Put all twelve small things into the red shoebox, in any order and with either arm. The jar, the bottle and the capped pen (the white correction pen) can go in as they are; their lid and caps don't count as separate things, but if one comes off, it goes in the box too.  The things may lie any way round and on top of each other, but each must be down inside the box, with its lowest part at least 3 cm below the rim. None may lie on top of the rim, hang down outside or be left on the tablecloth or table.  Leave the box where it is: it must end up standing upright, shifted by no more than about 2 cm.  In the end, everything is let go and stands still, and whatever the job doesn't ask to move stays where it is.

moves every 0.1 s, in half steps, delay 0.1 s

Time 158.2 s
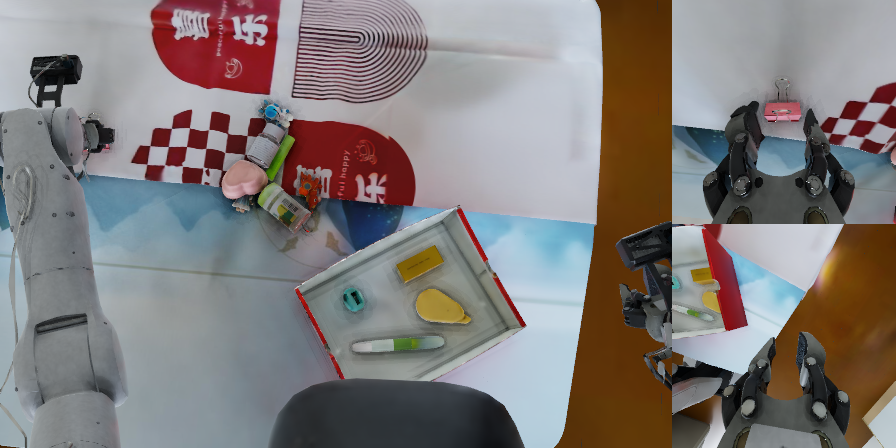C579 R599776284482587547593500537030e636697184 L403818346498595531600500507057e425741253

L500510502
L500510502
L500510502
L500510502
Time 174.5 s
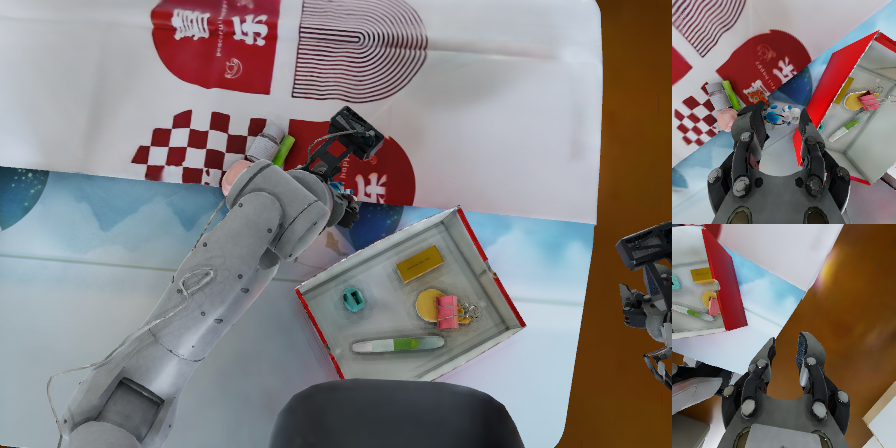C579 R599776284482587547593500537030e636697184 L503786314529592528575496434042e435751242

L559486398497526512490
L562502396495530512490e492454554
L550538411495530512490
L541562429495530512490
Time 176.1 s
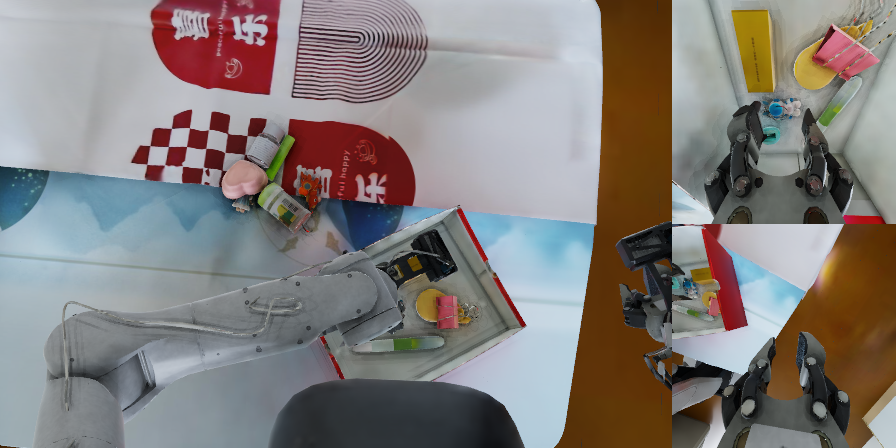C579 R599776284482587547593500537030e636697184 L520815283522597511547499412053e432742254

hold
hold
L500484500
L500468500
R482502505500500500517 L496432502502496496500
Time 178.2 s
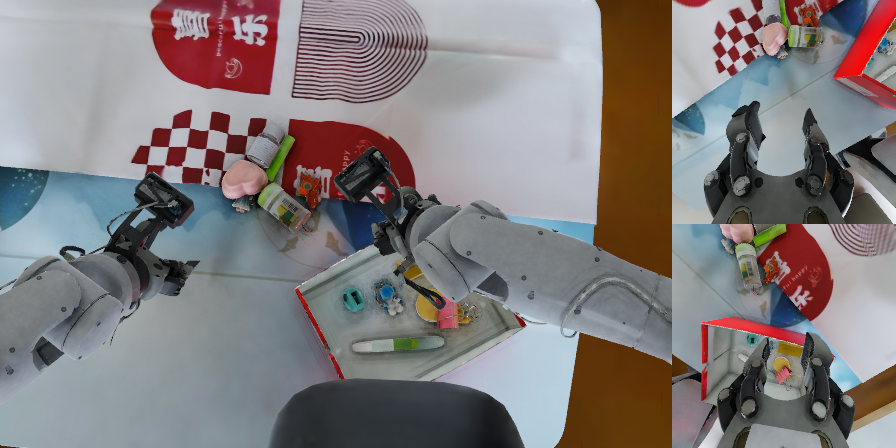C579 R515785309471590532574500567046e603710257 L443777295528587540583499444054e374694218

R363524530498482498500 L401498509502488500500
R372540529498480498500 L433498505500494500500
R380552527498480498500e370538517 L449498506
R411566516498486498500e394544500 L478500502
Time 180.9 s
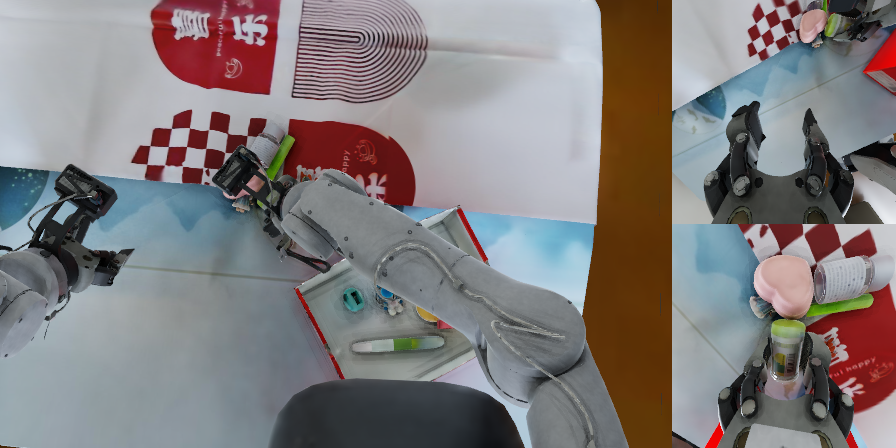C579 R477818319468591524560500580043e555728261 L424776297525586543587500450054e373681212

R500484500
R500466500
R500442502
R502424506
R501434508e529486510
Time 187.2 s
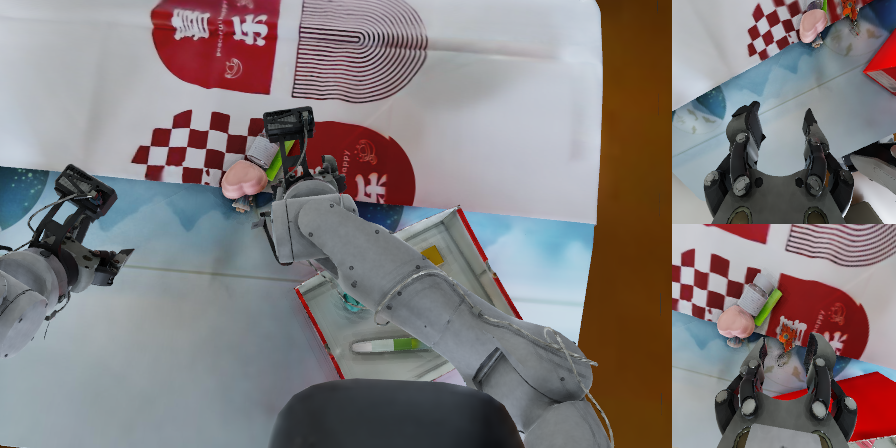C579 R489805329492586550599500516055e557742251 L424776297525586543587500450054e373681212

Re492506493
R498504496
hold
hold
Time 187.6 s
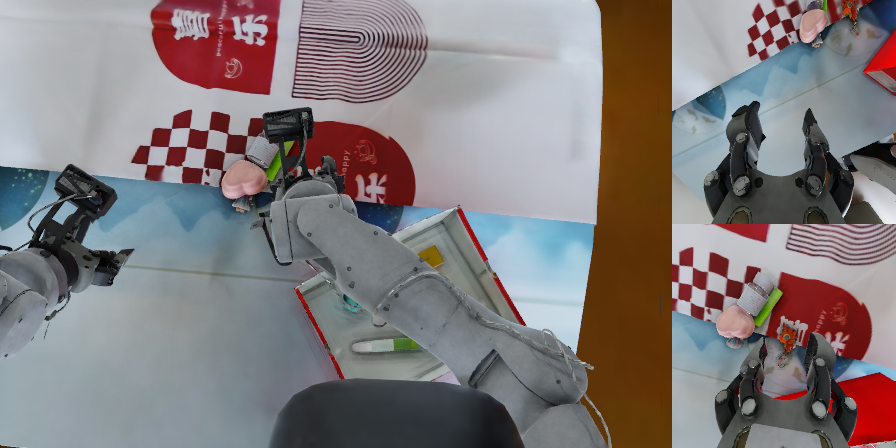C579 R488806329492587549599500516055e556743249 L424776297525586543587500450054e373681212

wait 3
R502516496
R507532492
R507548492
R504554494
R502546496
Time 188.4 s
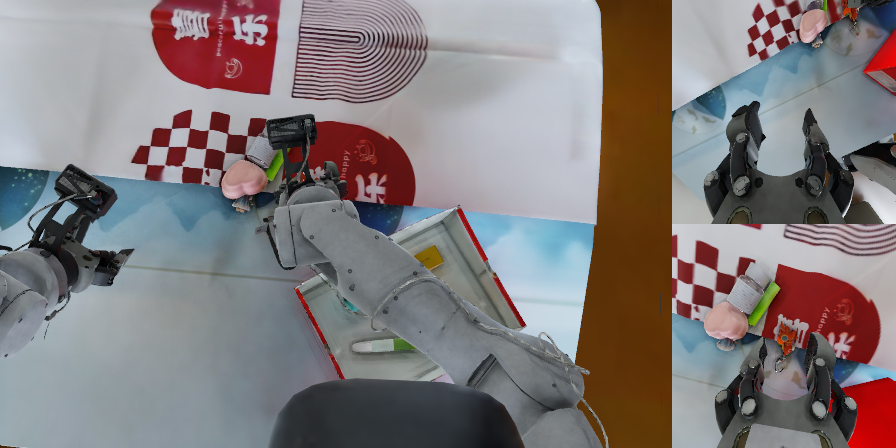C579 R489812328492586550599500516055e555745248 L424776297525586543587500450054e373681212

R498534496
R498522498
R498518498e485506489
R500510500498500500460e489506489
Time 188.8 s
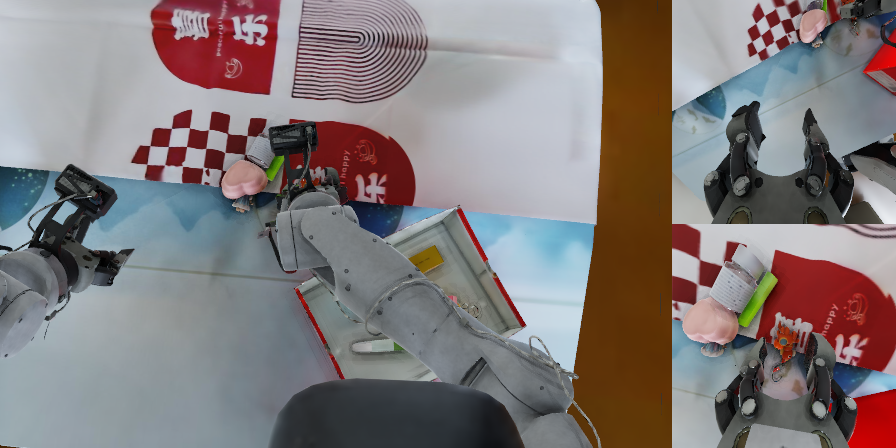C579 R490818328492587549599500516055e552746246 L424776297525586543587500450054e373681212

R498506496498500500460
R498500498500500500460
R498500498500500500467
R498500498500500500467
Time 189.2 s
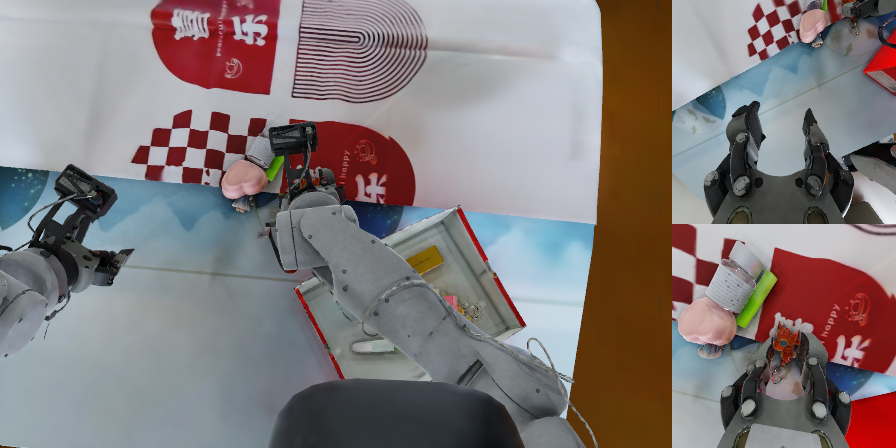C579 R490819328492587549599500516034e551746245 L424776297525586543587500450054e373681212

R500500498500500500467
R500484500
R500468500
R502444504
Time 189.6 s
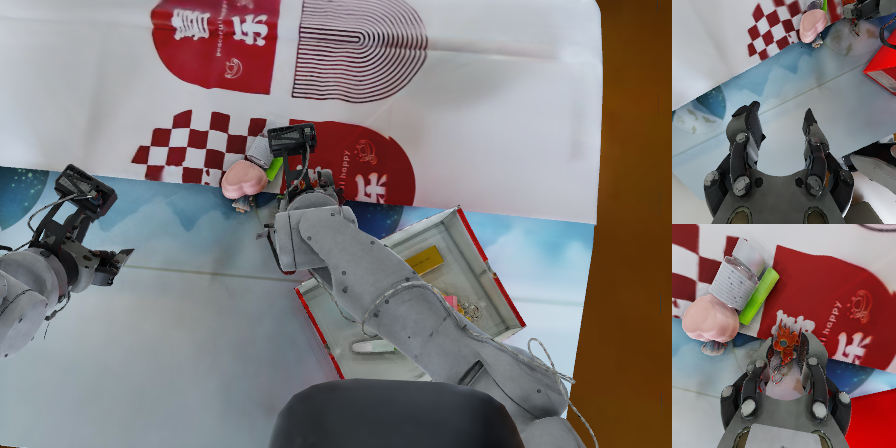C579 R489818327492587548599500516034e552746245 L424776297525586543587500450054e373681212

R503428508
R503436510
R503452508
R504478506e502504498
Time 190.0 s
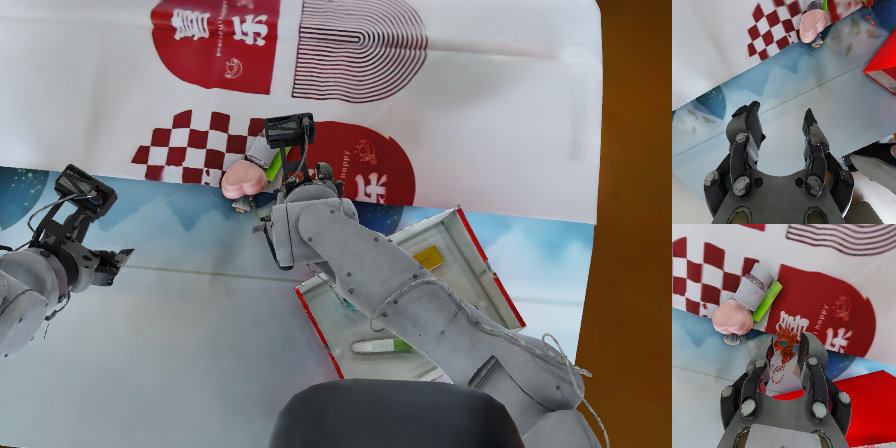C579 R489806327492587548599500516034e555745248 L424776297525586543587500450054e373681212

R504490506e496506494
hold
hold
hold
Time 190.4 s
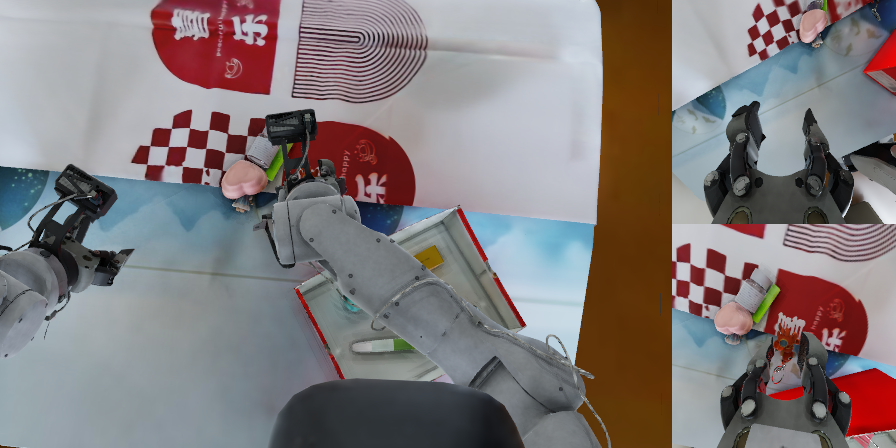C579 R490805328492587549599500516034e556745247 L424776297525586543587500450054e373681212

hold
R500482500
R502464498500498502490
R519436491502496506490
R537418483501494508490
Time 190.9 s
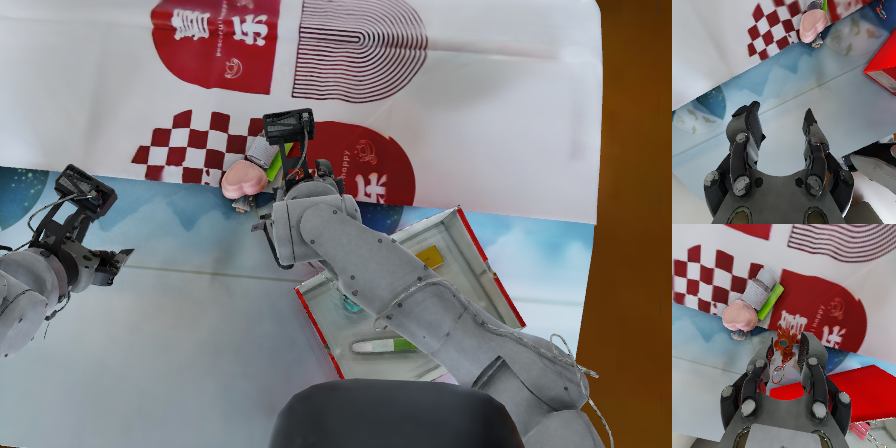C579 R489800326490587547598502518034e559745248 L424776297525586543587500450054e373681212

R567424463501492508490e594518481
R590436446501492508490e609526462
R603456429499494510490
R607464427499492510490
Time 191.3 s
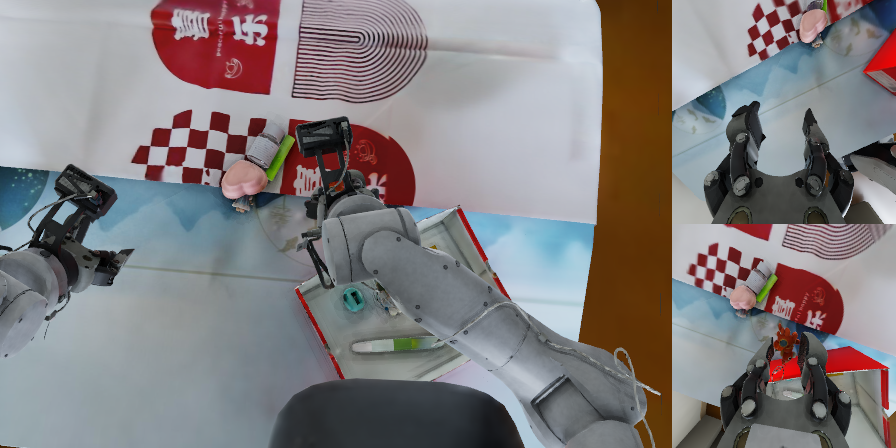C579 R501785317481586547597508524034e576748244 L424776297525586543587500450054e373681212

R605472429499492510490
R601476433499494508490
R584510444497492508490
R569540455497492510490
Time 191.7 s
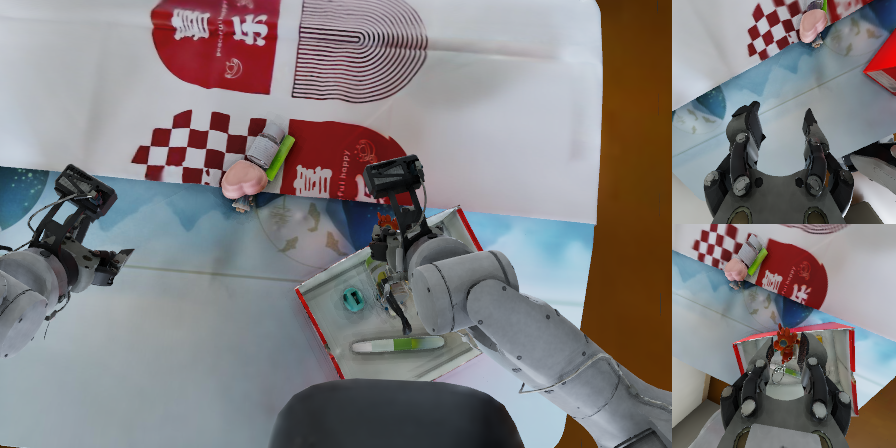C579 R520779303471585544594516530034e597749230 L424776297525586543587500450054e373681212

R551584466497496508490e552500421
R536608474498496504490e531504434
R523606482
R513588489
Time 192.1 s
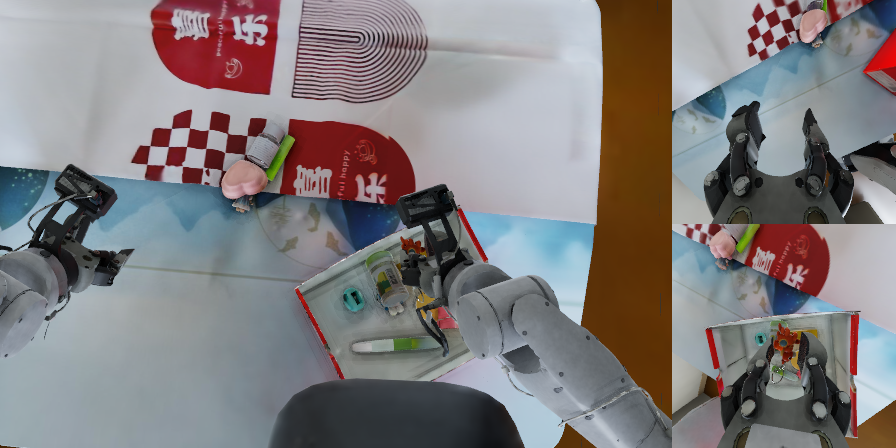C579 R528794297464583543591521535034e606750216 L424776297525586543587500450054e373681212

R506562494
R500550494
R500536498
R500530498
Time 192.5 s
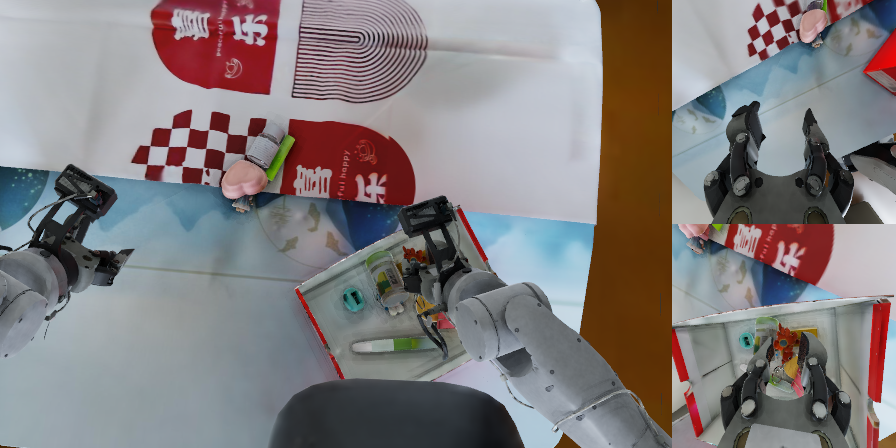C579 R529806296465584542591521535034e605752213 L424776297525586543587500450054e373681212

R500516500500502500514
R500506498498502500513
R500502500500500500511
hold
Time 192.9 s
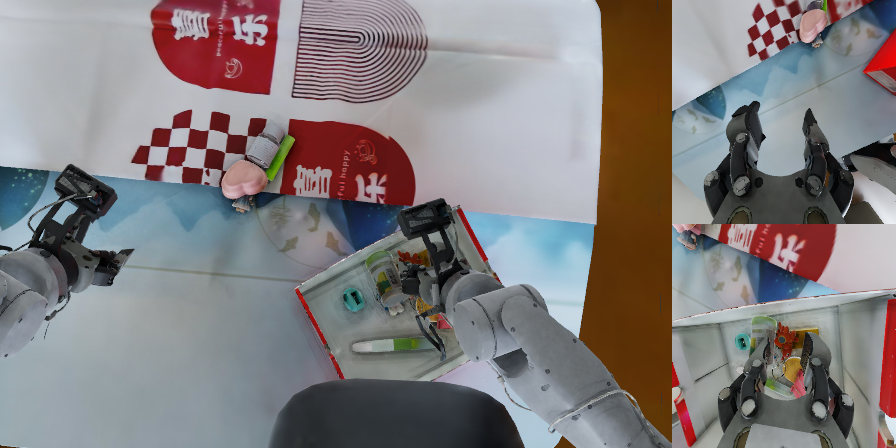C579 R529808296465584542592521534045e604753212 L424776297525586543587500450054e373681212

hold
hold
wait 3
R500480500 L511504511500500500484
R500460500 L523510522500500500484
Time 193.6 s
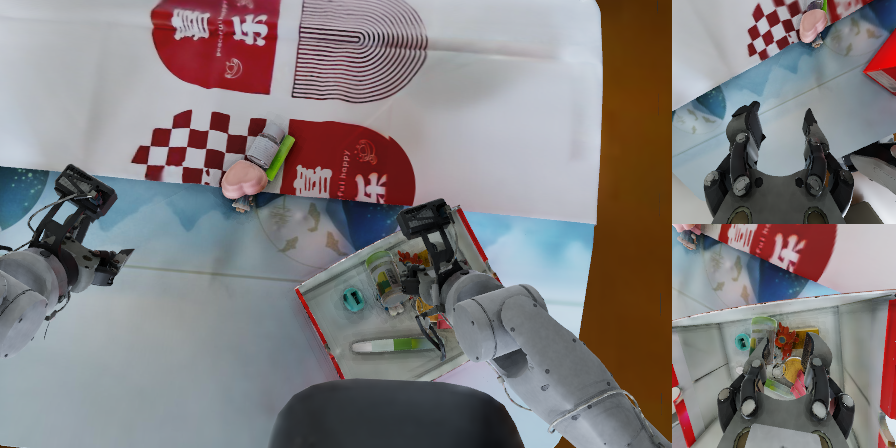C579 R529808296465584542592521534046e605752212 L424777297525587543587500450051e373683212

R514422501502502496500 L547516543498498500490
R532396502503504492500 L562522561496498502500
R568394505505506490500 L583526578494498502500
R600404503507506488500 L588530586492498503500
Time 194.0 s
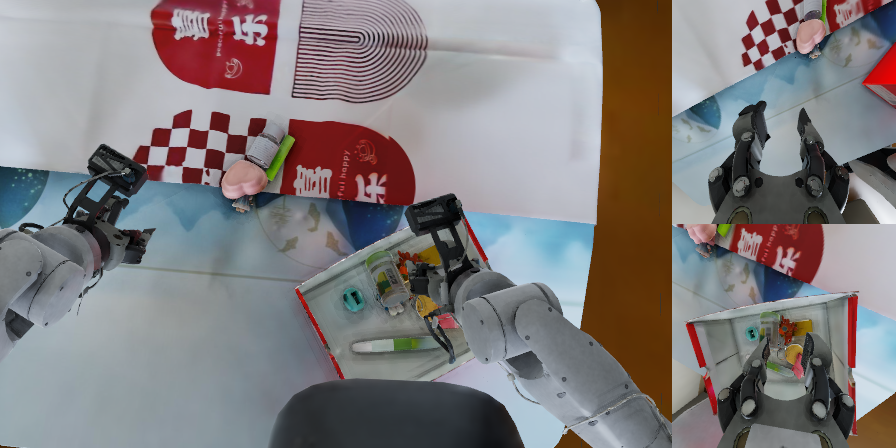C579 R533794295469585542593519532046e610748214 L433782306522589540587500451039e376698221

R627430497505508486500 L596530589494498502500
R637450496505508486500 L592532589494498502500
R645472490503506488500 L592534585492498503500
R649482491503506488500 L590534587492496503500e608564592
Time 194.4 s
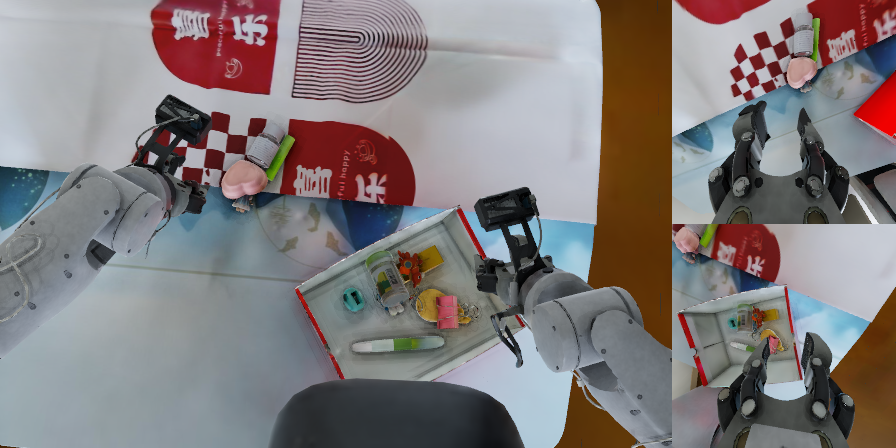C579 R557780295476586546595511528046e623735207 L450789323519592535588500453039e389719241

R651488489501508486500 L588536583492498503500e612550582
R649490487501508486500e548382443 L585540578492498501500
R633494487501506486500e537378459 L566544563494498502500
R615498486499504488500 L551548548494498504500
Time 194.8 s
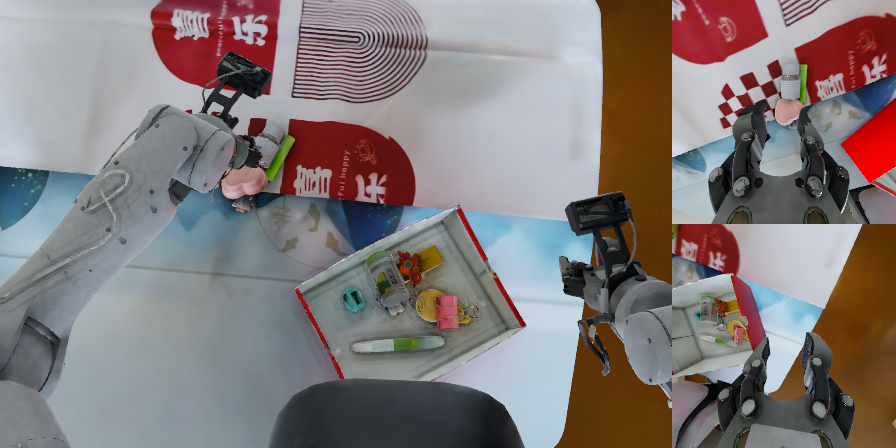C579 R585776294483585549597505524046e634716195 L467797339516594530589499454039e410728256

R581502484497502490500 L526542528
R559504486496504496500 L515532513
R527504492 L504518504
R508500499 L502506500
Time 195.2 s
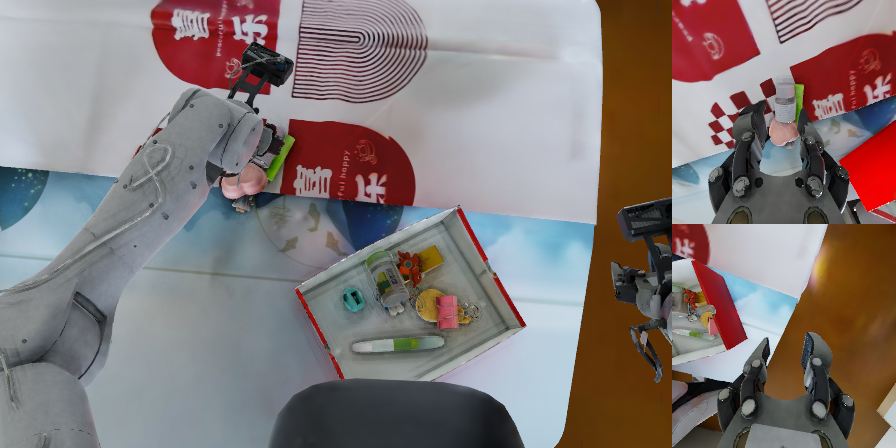C579 R599776292489587549597500523046e635710188 L472805344514595528589500455039e421730262

hold
hold
L500516502
L500532502
L498544498
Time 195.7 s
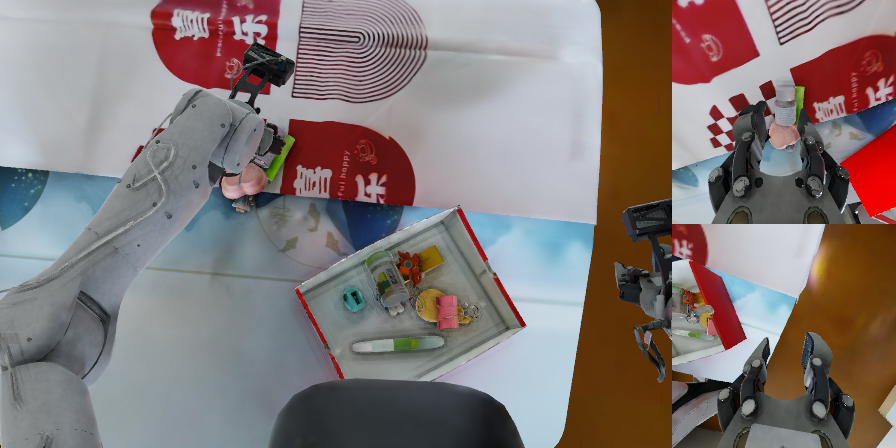C579 R600776292489587549597500522046e635711188 L472807345515595528589500455039e423730262

L498548498
L500540498
L500530498
L500520498
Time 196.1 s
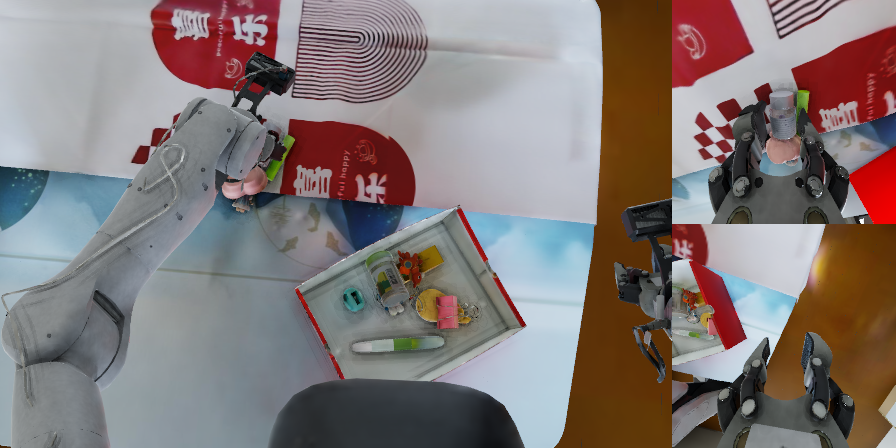C579 R600776291489587548597500522046e635711188 L472815345515595528589500455039e426732262

L500516498
L500510498500500500461
L500504498500500500461
L500504498500500500463
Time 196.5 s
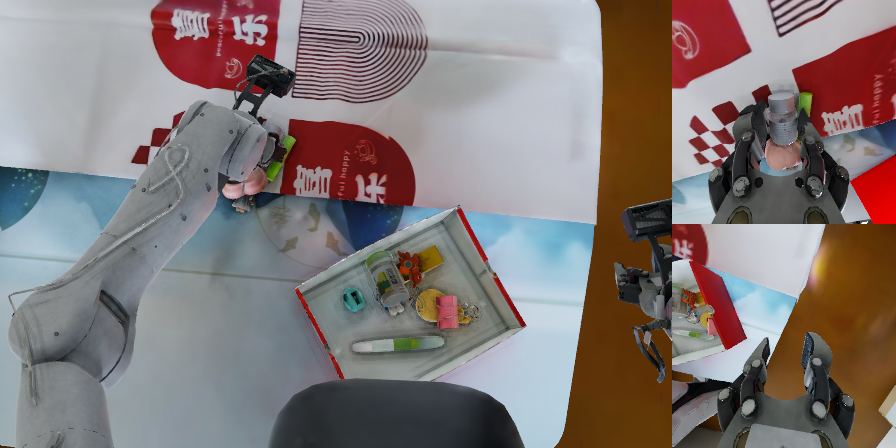C579 R600776291489587548597500522046e635711188 L472818345515595528589500455039e427733262

L500504498498500500463
L498504498498500500463
L498486498
L498470496
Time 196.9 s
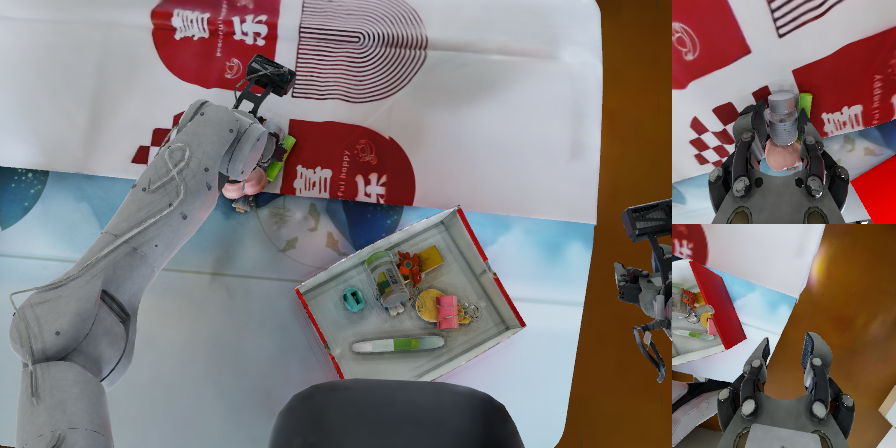C579 R600776291489587548597500522046e635711188 L472817345514595528589500455039e427732262

L502444500
L504428504
L503434508
L502450506
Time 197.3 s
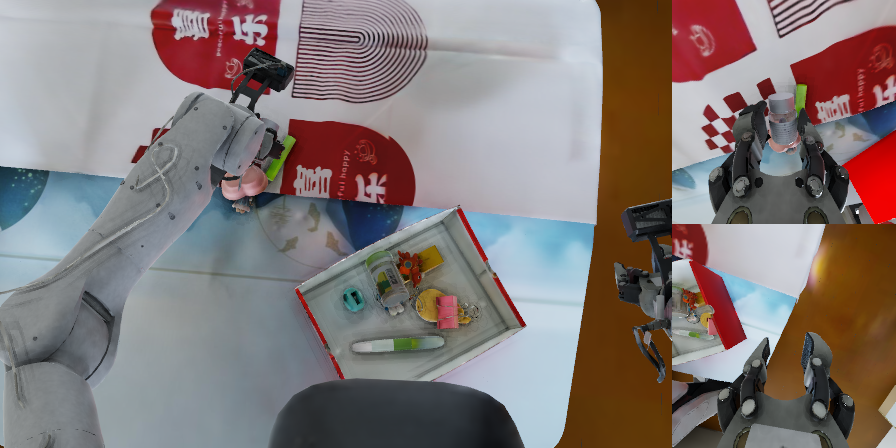C579 R600776291489587548597500522046e635711188 L472808344514595527589500455039e423731262

L502474504e496502498
L502488504e500506496
L504496500
hold
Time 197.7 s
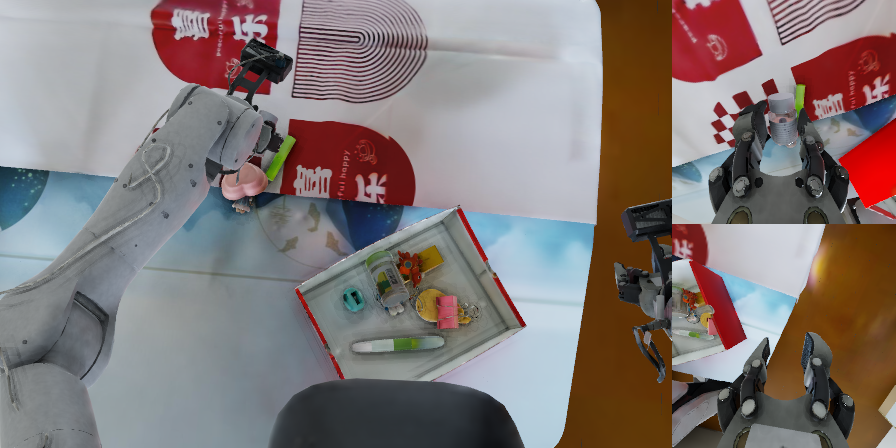C579 R600776291489587548597500522046e635711188 L472804345514595528589500455039e422730262

L502496502
L502496500
hold
hold
hold
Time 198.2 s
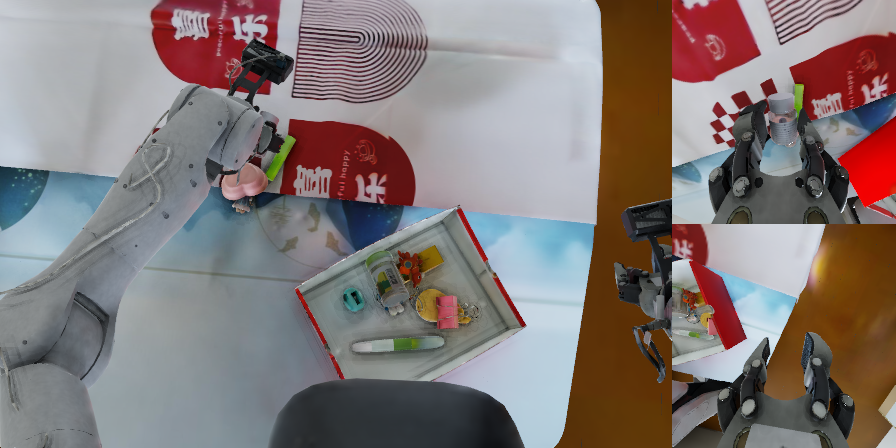C579 R600776291489587548597500522046e635711188 L472803344515595528589499455039e421730261

hold
L505486490
L511472481500504500490
L530462448500512500490
L544460421500516500490
L558462396498520500490
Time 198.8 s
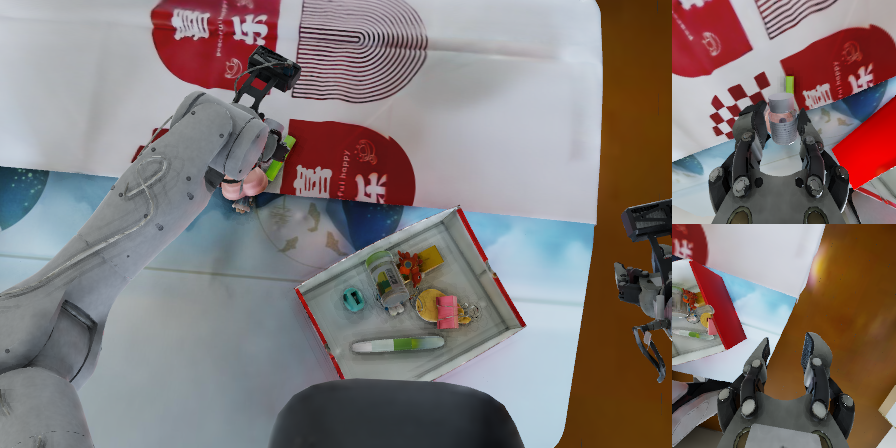C579 R600776291489587548597500522046e635711188 L476797338515595527587500451039e418730260

L560464384498520502490
L563466380498520502490
L565470380498522500490
L565470380498524500490
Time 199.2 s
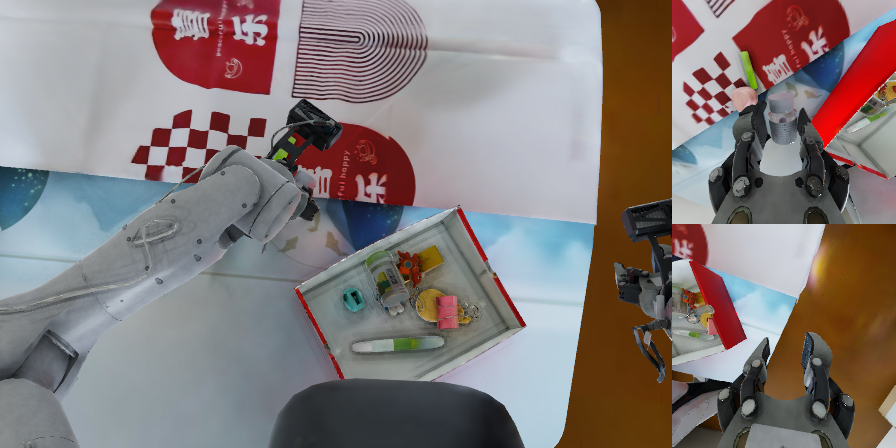C579 R600776291489587548597500522046e635711188 L488789315518596523580500440039e412730256

L565470378498524502490e497480514
L565472378500524502490e506476525
L563474382500526504490
L562500386498530502490
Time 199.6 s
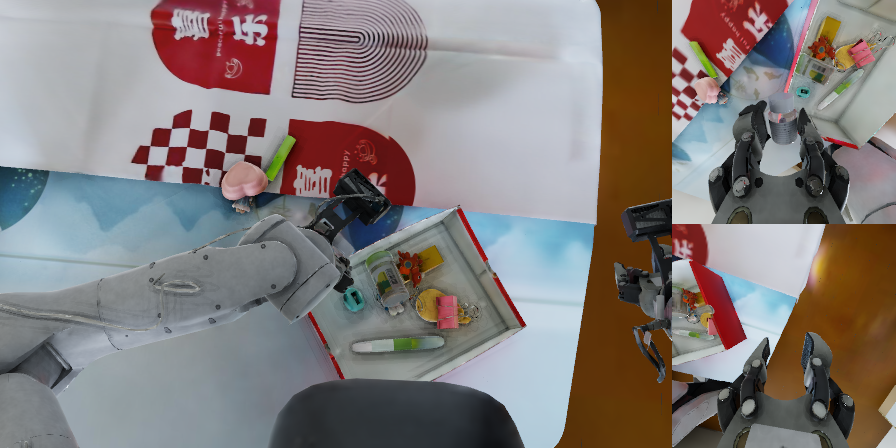C579 R600776291489587548597500522046e635711188 L501783290520596519570500428039e413729258

L562522392498532502490
L544562413498530504490e529506510
L533590432498530502490e524508506
L510594467500520504490
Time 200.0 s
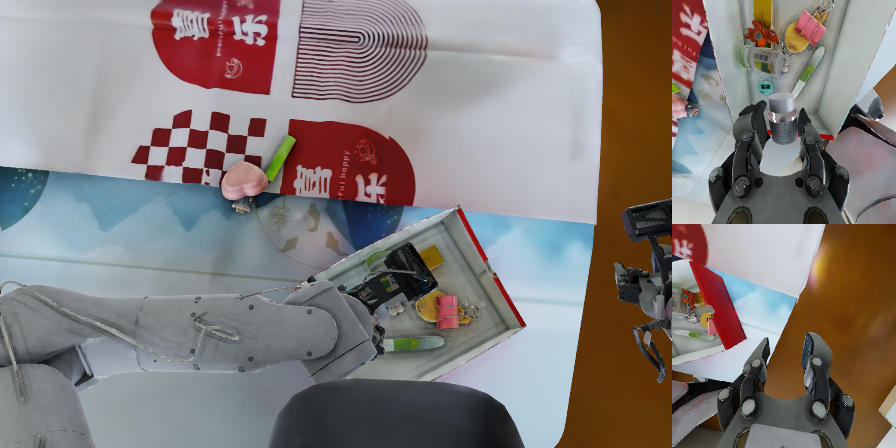C579 R600776291489587548597500522046e635711188 L512790271523596514553499415039e419731260

L501586482498510504490
L499568492
L498554494
L500538498
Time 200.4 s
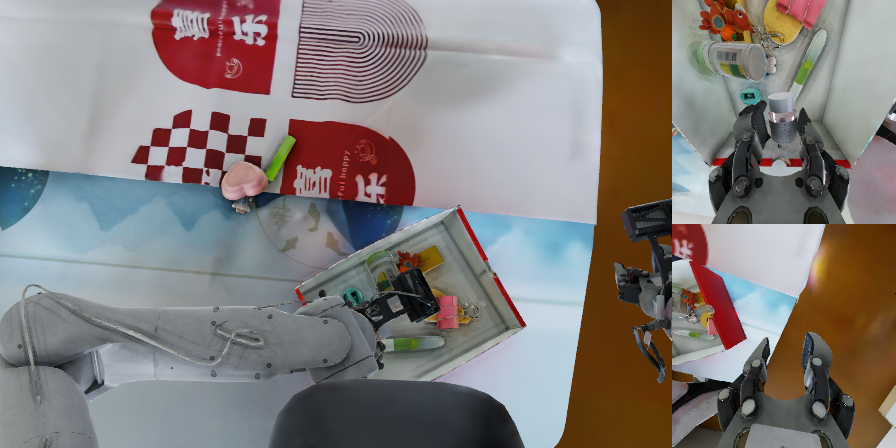C579 R600776291489587548597500522046e635711188 L513805268522597511547500412039e421734258

L500532496
L500518498500500500514e502496506
L500508496500500500513e501490508
L500500502502500500511
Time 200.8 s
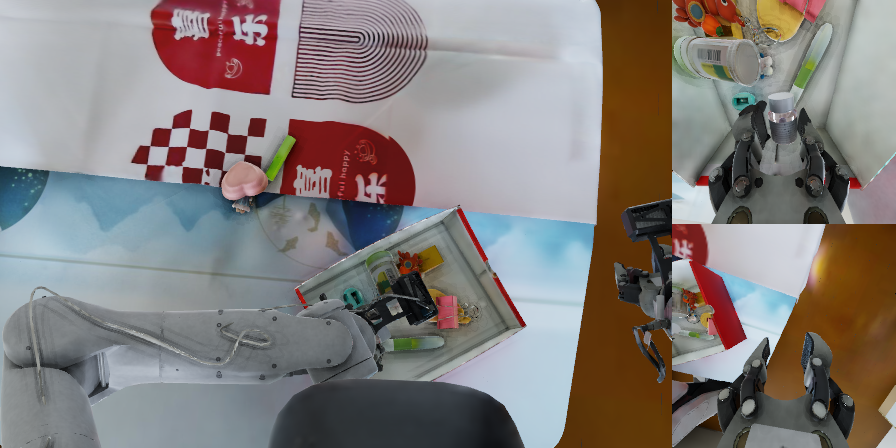C579 R600776291489587548597500522046e635711188 L513810268522597511547499412043e422735257

hold
hold
hold
hold
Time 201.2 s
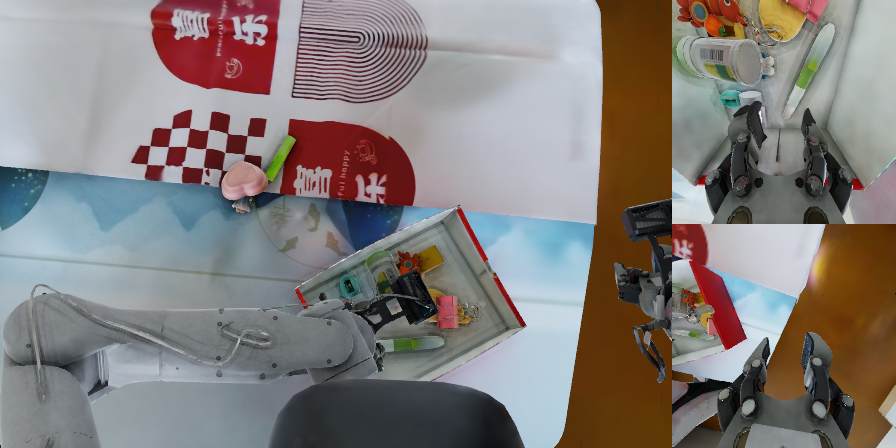C579 R600776291489587548597500522046e635711188 L513810268522597512547500412050e422735258

hold
hold
L500484500
L500466500
L493438514500494500480
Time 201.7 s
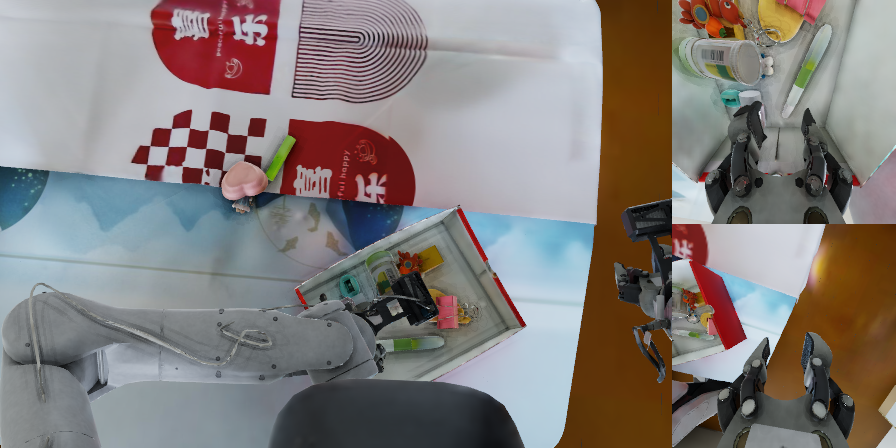C579 R600776291489587548597500522046e635711188 L513808268522597512547500412050e421734258

L488420527500488498480
L477422565502480496487
L466432590502474496500
L454452611504474498500e467454514
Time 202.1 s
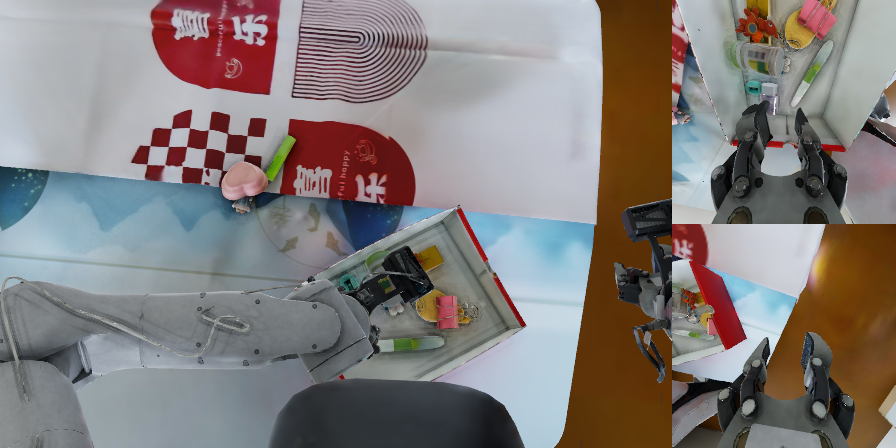C579 R600776291489587548597500522046e635711188 L510794275522597514555499417031e418728261

L449470621502476498500e471458512
L445486626502478500500
L445492626504478500500
L445498622502478498500
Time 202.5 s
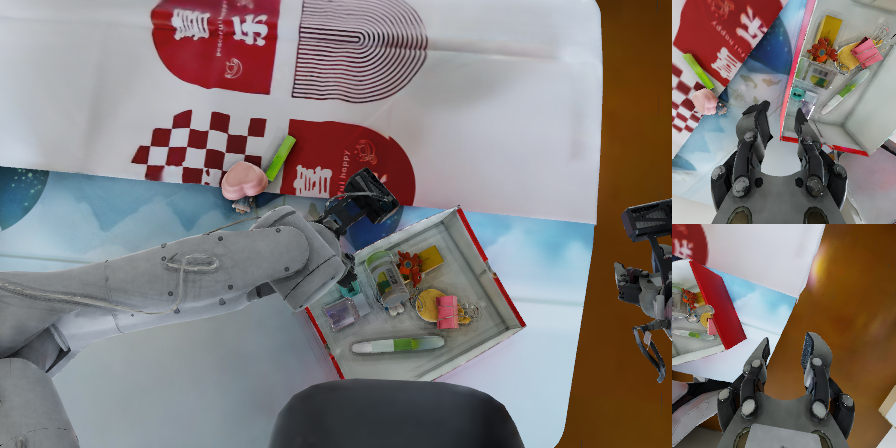C579 R600776291489587548597500522046e635711188 L500789298521596518568499426031e413722263

L445500622502478498500
L443506622502478498500
L447512621502478498500
L450530615502476500500
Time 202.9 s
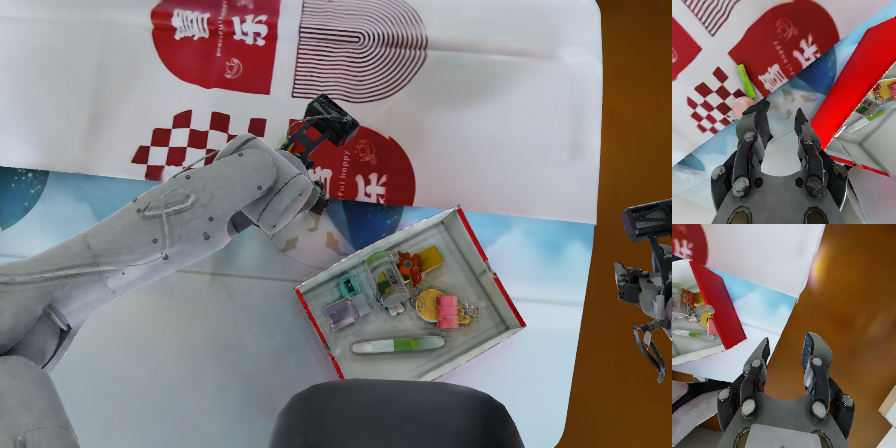C579 R600776291489587548597500522046e635711188 L489790323519596523578499437031e414720264

L452544607502472498500
L465558576500476498500
L474566548500482500500
L489560519498492500500
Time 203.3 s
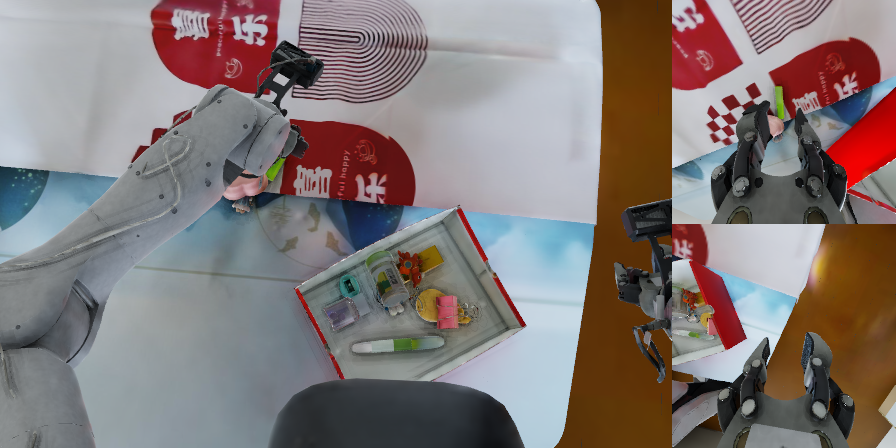C579 R600776291489587548597500522046e635711188 L481799342516595528587500451031e421722267

L492546503
L496526500
L496512498e504512494
Le502510494
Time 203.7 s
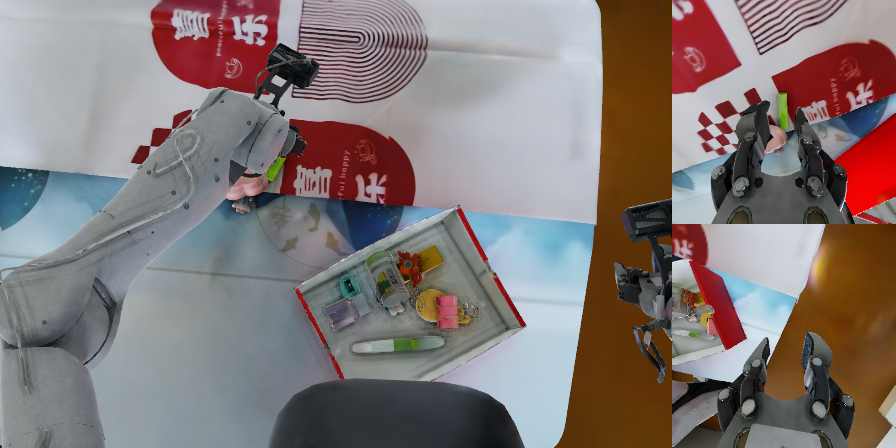C579 R600776291489587548597500522046e635711188 L480806344516595527588499452031e425724267

L498502498
L500502498
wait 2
L496520496
L497536492
